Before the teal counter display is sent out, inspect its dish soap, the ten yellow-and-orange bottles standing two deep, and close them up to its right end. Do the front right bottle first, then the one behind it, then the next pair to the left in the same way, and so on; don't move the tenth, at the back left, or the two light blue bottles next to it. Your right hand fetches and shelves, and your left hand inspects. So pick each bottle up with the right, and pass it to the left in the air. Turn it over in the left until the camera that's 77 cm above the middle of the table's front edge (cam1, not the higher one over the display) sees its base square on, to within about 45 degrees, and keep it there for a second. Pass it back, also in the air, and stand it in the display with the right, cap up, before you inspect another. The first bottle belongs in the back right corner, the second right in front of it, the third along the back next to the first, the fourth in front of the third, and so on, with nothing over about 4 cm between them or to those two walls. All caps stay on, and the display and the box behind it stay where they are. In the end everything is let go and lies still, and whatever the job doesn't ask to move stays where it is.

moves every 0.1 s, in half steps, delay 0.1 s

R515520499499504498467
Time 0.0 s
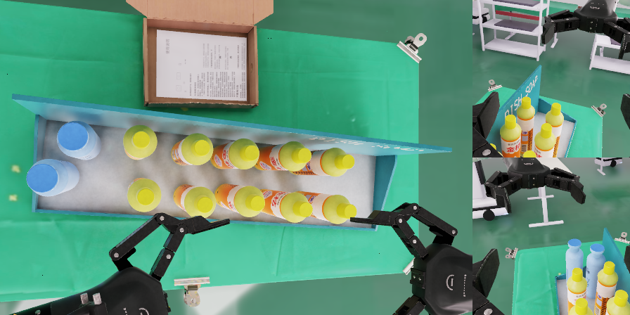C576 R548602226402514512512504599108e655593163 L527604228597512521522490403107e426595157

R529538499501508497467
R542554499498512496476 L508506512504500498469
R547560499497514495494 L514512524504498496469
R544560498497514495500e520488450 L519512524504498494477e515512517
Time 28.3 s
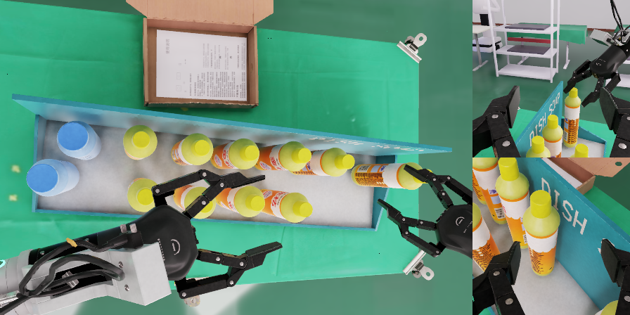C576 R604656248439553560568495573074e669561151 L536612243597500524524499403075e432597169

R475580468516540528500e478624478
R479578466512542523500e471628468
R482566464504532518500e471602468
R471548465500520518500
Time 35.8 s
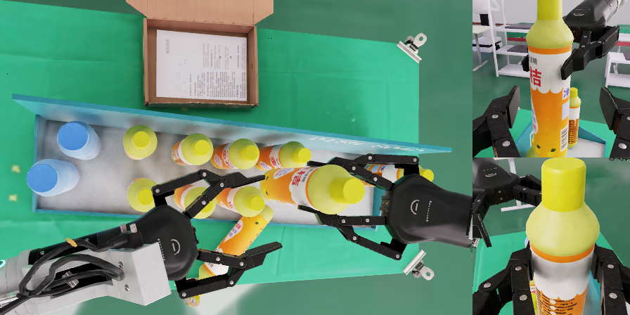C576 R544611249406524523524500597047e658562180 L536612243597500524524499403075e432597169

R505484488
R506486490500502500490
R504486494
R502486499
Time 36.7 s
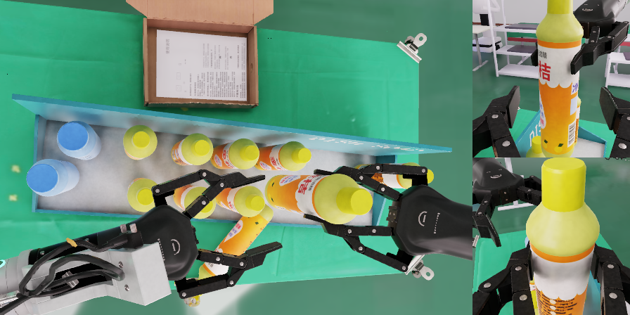C576 R545609247406525525525500597047e661560177 L536612243597500524524499403075e432597169

R498494501
R498496501
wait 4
L521522505
L541544511
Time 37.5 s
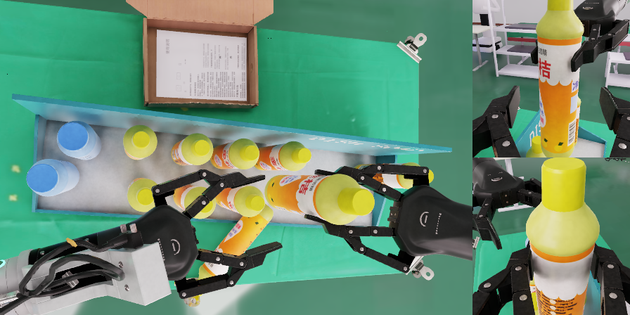C576 R545608246406524525525500597047e661560177 L536613243597500525525500403075e433597170

L536534505
L547518504
L560518513
L549514505
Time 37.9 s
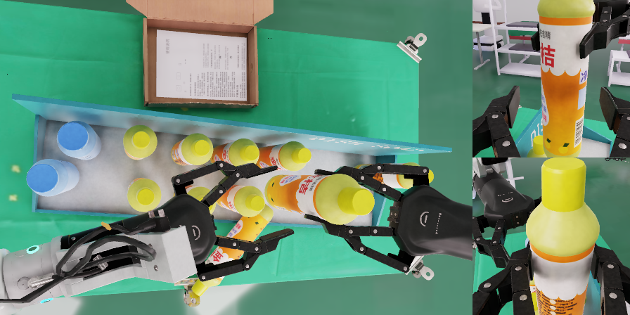C576 R545608247406524525525500597047e661560177 L544619246597500525525500403075e437601172

L542506504
L545504509
L538502504
L521498501
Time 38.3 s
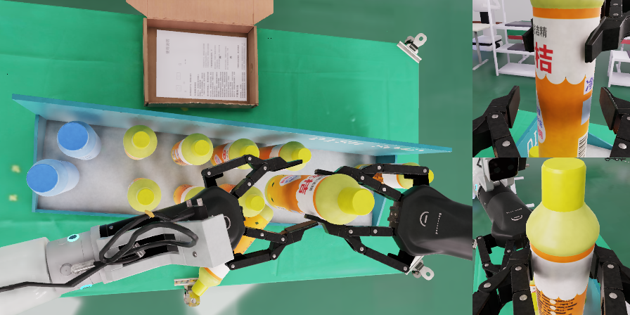C576 R545608247406524525525500597047e661560177 L552621247597500525525499403075e441603174

L509500500500500500460
L505500497500500500460
L503502496500500500468
L500502500498500501485
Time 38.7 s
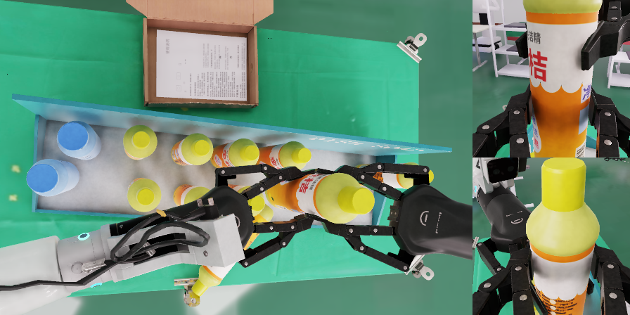C576 R545608247406524525526500597047e661560177 L554620247597500525525500403047e442604174

L500502500498500501486
L500502500500500500487
L500502500500500500488
hold
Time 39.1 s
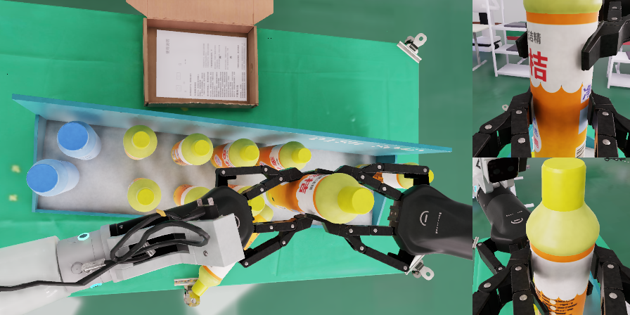C576 R545608247406524525526500597047e661560177 L554620247597500525525499403045e442604174

R502500499500500500526
R502500499500500500526
R508500498500500500519
R517512498499502498506 L500486500
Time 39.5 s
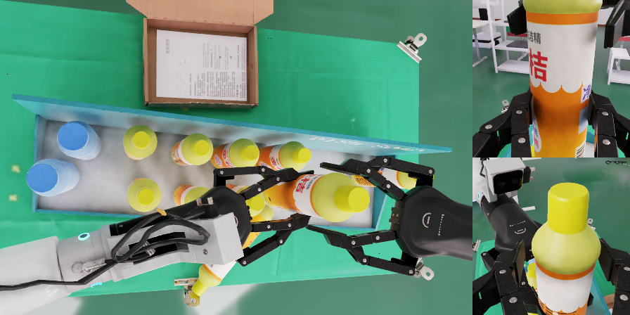C576 R544606246406523524525500597069e661560176 L554623247597502525525499403045e442604174

R545512491 L500486500
R569512486 L500490500
R553512494 L501494502
R551512495496502493500 L500494500
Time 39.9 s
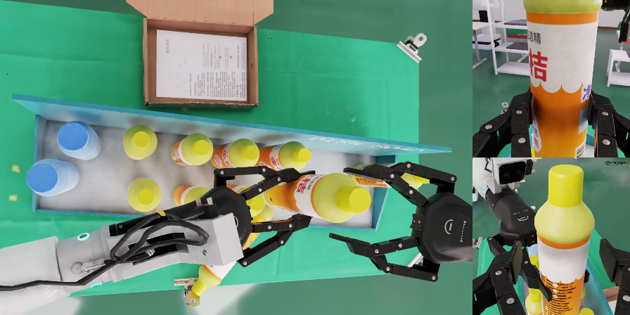C576 R552606244406523525525500597072e663560173 L554621247597501525525499403045e442604174

R564510490496500488500 L500496500
R573504499498502487500
R546502502501502493500
R537502502497500481500 L500500500470500493490
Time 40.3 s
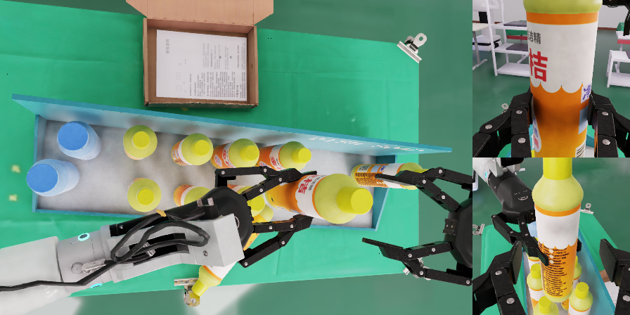C576 R563606243407528524525500597072e664556170 L554621247597500525525499403045e442604174

R540502500492500470500 L500500500446500486490
R534488510499500476500 L499502503462500490490
R524490508500500473500 L497502504439500486490
R523502502494500465500 L500502500406500477490
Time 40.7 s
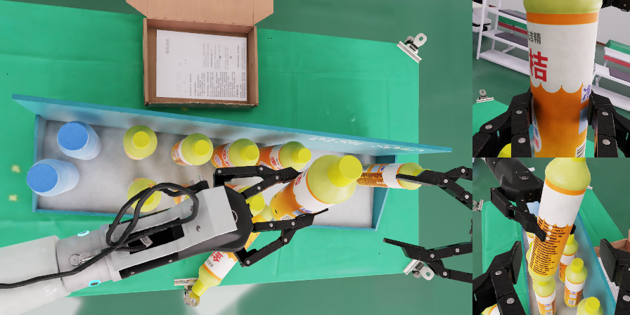C576 R569606242413544522525502597072e664549170 L554621247597500524523464409045e441603175

R514492506497498462500 L501500502399500477490
R507494505496498460500 L497500504398500475490
R498496501496498460500 L498498501400500474490
R494498501497496459500e455434545 L498500501399500477490
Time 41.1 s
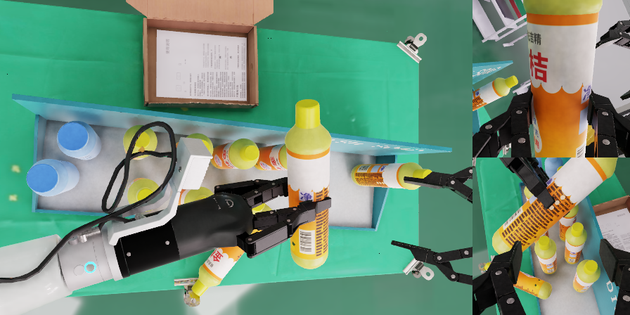C576 R571607241428567518526503596072e660537174 L554621247597500524509408462045e440600177

R492500502497496462500e446436549 L498500501402500477490
R487502500496496464500 L497496504406500477490
R491504500497498477500 L499498503442500486490
R492504502498498479500 L499500503438500484490e497498499
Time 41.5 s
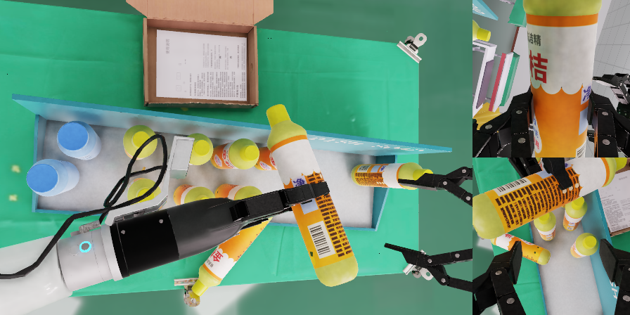C576 R569606240445583514526501597072e651524182 L554621246597501524493405531045e439597178

R499508503495502476500 L498500501408500477490e497496499
R495502503499498485500 L501504497413500478490
R500502504501498493500 L503502496427500483490
R507504505 L500500500462500492490
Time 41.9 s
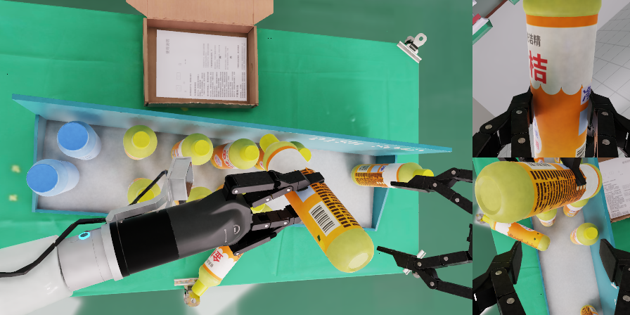C576 R567606240455589511525500597072e643518186 L554621246597500524481442579045e438596179

R505504506 L498500501495500498490
R505504506
R505504506 L503502496
R503502505 L504500494
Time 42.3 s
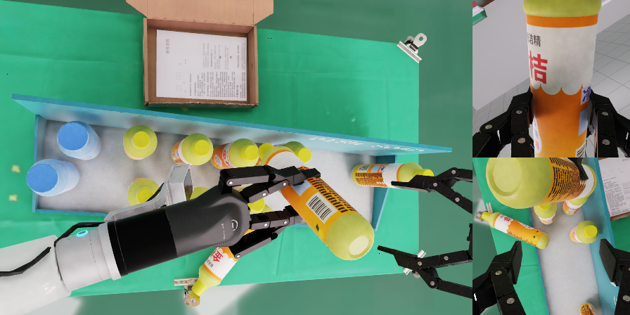C576 R568607240456589511525500597072e643517186 L554621247597500525479450584045e438595179

L502500495
L501500497
hold
hold
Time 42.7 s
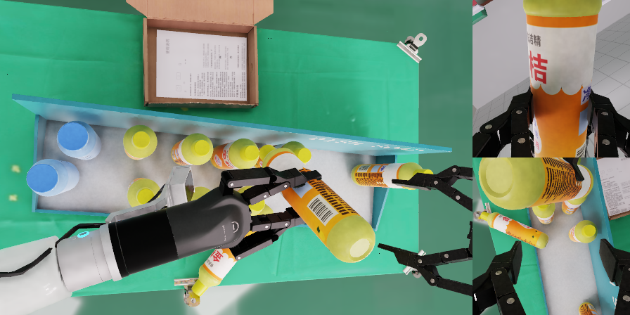C576 R568607240456589512525500597072e642517187 L554621246597500524479451584045e438596179

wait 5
L500500500531500509490
L500500500562500516490
L502502499584500521490
R497498499 L501504497597500525490
R496494500499502498500 L502504495600500526490
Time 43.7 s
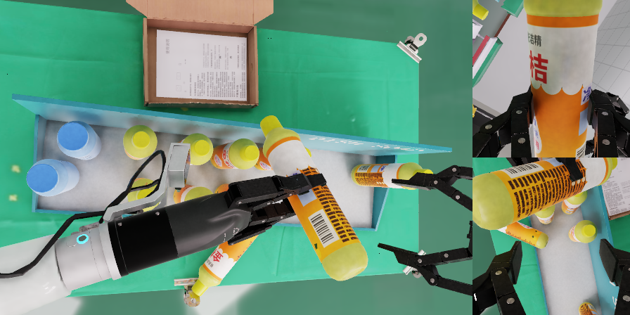C576 R568607240456589512526500597072e642517187 L554621247597500524488413547045e439597178

R493488499499504498500 L502504495600500526490
R488482499500504496500 L503504496600500526490
R487480497499506494500 L503504496602502525490
R485478496499504494500 L503504496597502523490
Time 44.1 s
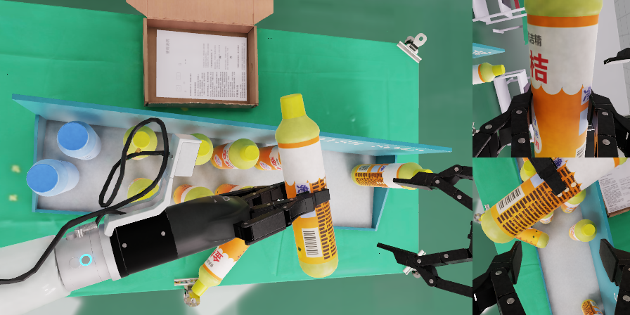C576 R567605241458590513530500595072e640515187 L554621248597500525508405470045e440600176

R486480498500504496500 L504504496582500522490
R490484498 L504502496559500515490
R492486497498502496500 L499504498554500514490
R492488497498504496500 L498504501562500516490
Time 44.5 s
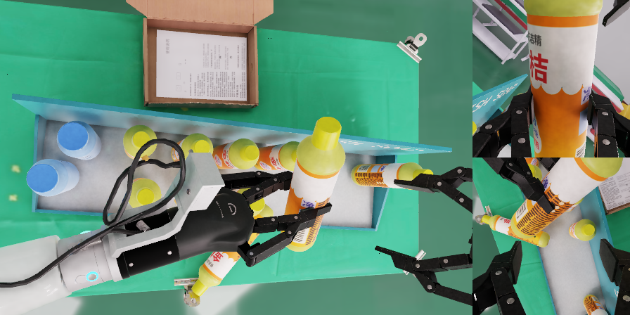C576 R564601240461591513533500594072e636511187 L554621247597500524519439423045e441603175

R488488499500502496500 L502502499566500516490
R495490498 L504502498538500510490
R495492498499502498500 L503502496538500510490
R495492498e492500506 L500502500562500516490
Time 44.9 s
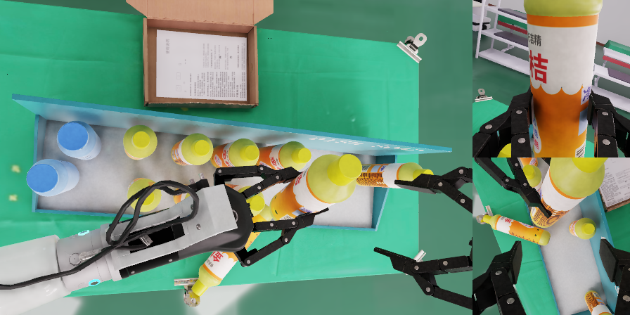C576 R563600241464592513535500594072e633508188 L554621247597500524524477406045e442604175

R496494497e496502506 L500502500538500510490
L502502499507500501490
hold
hold
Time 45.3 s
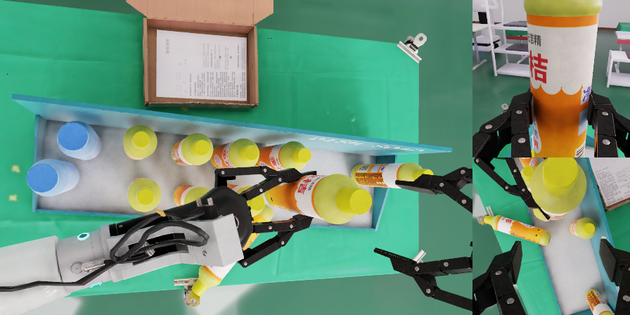C576 R563599240464592514536500593072e632509188 L554621247597500524524499403045e443605174

hold
hold
R483520506
R466542512
R452546515
